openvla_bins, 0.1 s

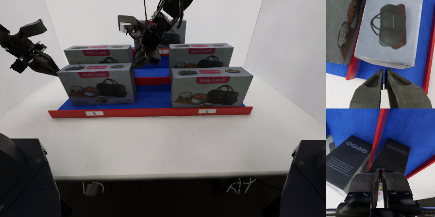R -101 -155 498, -57 54 62, 26 83 -49, 0. L -372 -122 484, 55 51 66, 20 69 -70, 0. Camera 317, -1 -80 -60

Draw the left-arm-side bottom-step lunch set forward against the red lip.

127 137 133 129 127 128 0 129 137 134 128 129 128 0
